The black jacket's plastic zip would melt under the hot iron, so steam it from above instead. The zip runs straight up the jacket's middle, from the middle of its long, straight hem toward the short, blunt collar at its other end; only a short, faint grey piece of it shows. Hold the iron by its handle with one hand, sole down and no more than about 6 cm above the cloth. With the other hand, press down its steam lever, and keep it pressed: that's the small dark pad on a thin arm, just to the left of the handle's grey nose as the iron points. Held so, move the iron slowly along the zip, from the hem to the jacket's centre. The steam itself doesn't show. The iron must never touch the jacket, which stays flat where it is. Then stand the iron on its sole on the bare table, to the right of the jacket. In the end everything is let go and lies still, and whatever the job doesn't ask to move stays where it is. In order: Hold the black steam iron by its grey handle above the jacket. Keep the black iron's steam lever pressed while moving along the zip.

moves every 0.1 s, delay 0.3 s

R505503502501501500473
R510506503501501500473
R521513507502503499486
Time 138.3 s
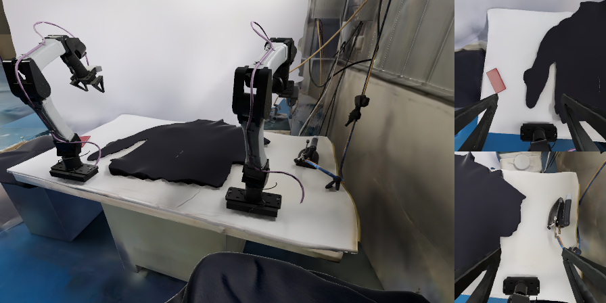C529 R550571473512588546597499476090 L336570531511589545597500475090

R529518511504503499500
R522514511504502499500
R524513515505501499500
R528512517507501499500
R532516517507502499500
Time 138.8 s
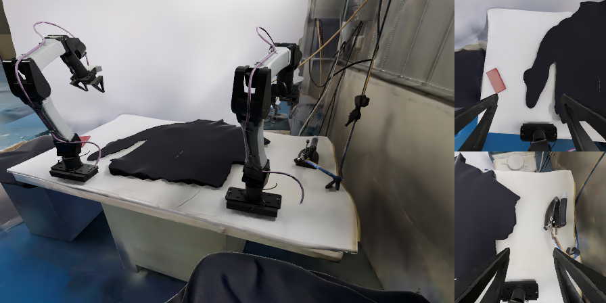C529 R557576474515588546595499470064 L336570531511589545597500475090

R535520518506503499500
R535518520507502498500
R535516520508502498500
R535517519508502497500
R535518519508502497500
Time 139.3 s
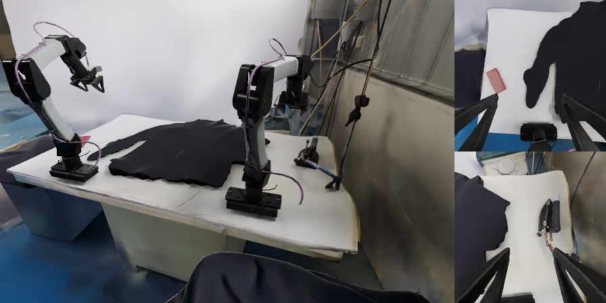C529 R569584478519586548593499465064 L336570531511589545597500475090

R533516518507501498500
R533518518506501498500
R533521518506500498500
R527519516505500498500
R526522514504499498500
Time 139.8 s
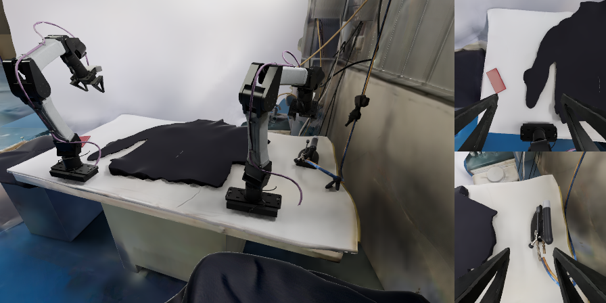C529 R583593482523582552591500459064 L336570531511589545597500475090

R524520514504498498500
R523520512503498499500
R516514509503498499500
R512512508503498499500
R510509508503498499500
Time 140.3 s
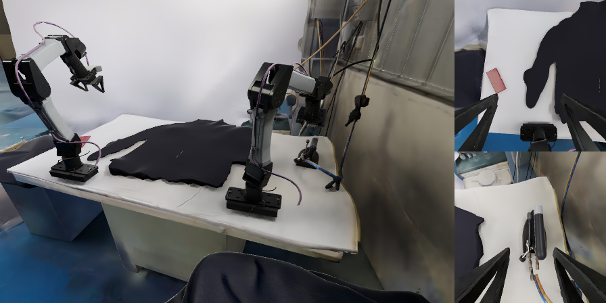C529 R593602487525581553590500457064 L336570531511589545597500475090

R510511507
R509513506
R508510505
R507507505
R507506504
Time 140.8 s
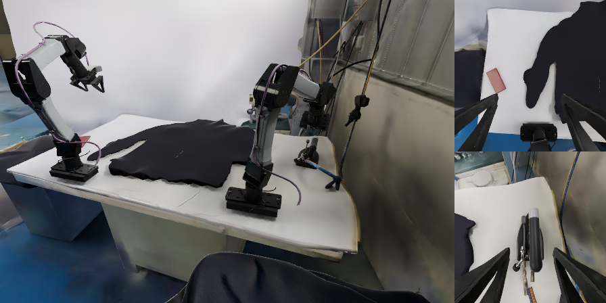C529 R598607489526580554590500457064 L336570531511589545597500475090

R507506505
R507506505
R505503504
R503500504
R502498503
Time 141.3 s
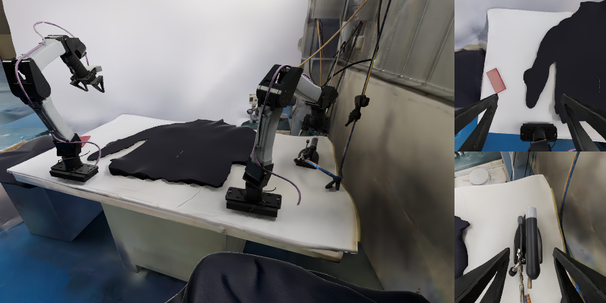C529 R601611489526580554590500457064 L336570531511589545597500475090

R502498504
R502499503
R501498503
R501498503
R501498502
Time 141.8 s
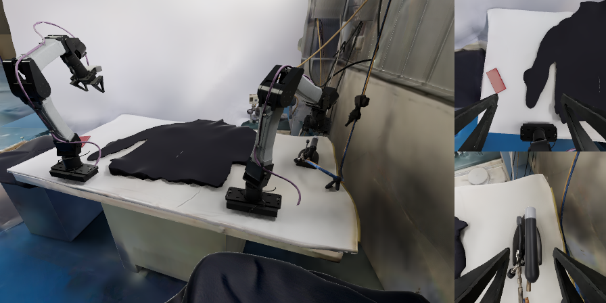C529 R602612490526580554590500457064 L336570531511589545597500475090

R502498502
R502498501
R502498501
hold
hold
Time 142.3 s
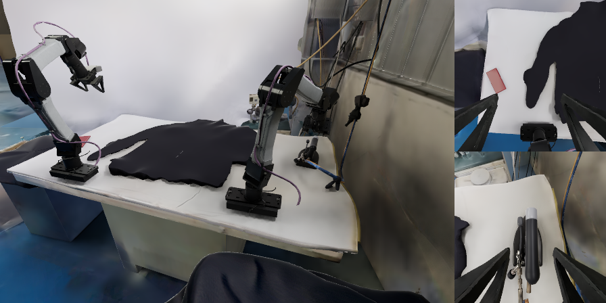C529 R602612490525580555591501458064 L336570531511589545597500475090

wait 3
R500504501
R501508502
R502518505
R502526506
R500524505
R498526502
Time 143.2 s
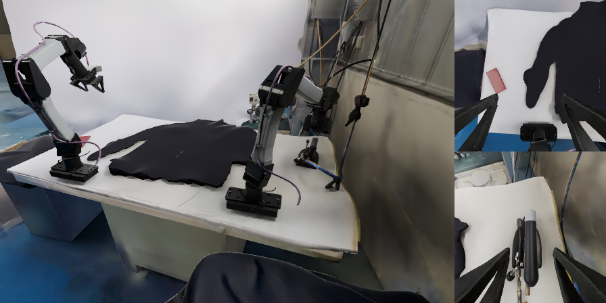C529 R603612491525579556591500458064 L336570531511589545597500475090

R497523501
R497524500
R496521500
R495519499
R495517499
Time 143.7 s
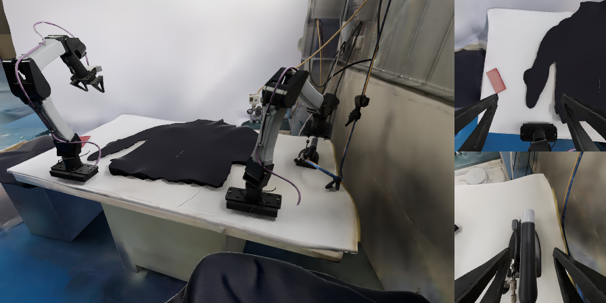C529 R605619493526578556591500458064 L336570531511589545597500475090

R494517498
R494519498
R493519497
R493519497
R493515497
